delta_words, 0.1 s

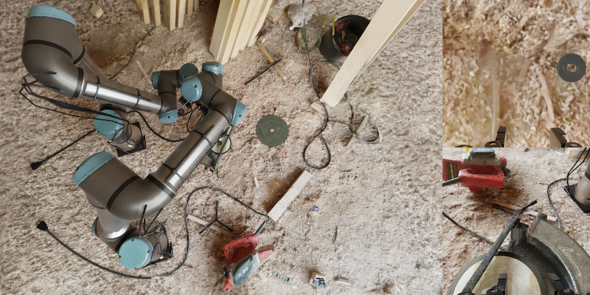R -34 939 248, -1 71 -70, -100 -1 0, 41. L -127 1121 501, -1 100 -1, -74 0 68, 46. Camera 1172, 0 97 23, 100 0 0

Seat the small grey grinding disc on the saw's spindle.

R right 2 down 3 near 1 tipnear 1 tipright 1 close 11 L right 0 tipaway 0 close 1
